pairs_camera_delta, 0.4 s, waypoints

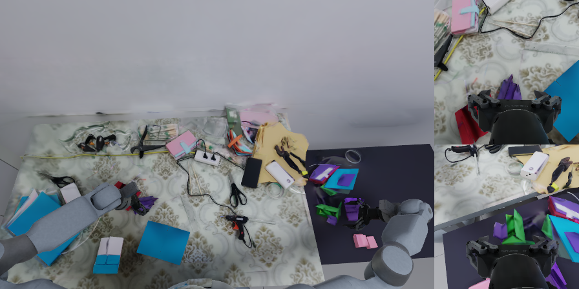R 592 329 1218, -53 24 81, 33 -83 46, 101. L -332 256 1194, 21 22 95, 54 79 -30, 102. Camera 1321, 0 -48 -88

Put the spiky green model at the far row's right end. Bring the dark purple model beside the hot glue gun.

R: grip=+1 | L: position x=-38 y=+19 z=-6 rotation rx=+0.9 ry=-0.9 rz=+19.1
